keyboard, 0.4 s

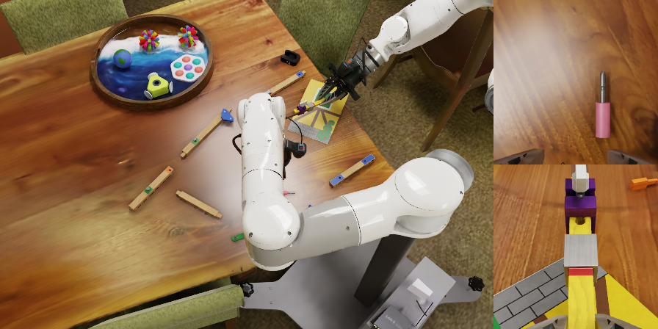R 231 1125 903, -72 58 -37, -48 -4 87, 12. L 93 1103 633, 23 97 5, -6 7 -100, 30. Camera 1204, 0 86 51, 100 0 0

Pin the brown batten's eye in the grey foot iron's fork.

R> x12 L> a4 s4 k1 q1 x1
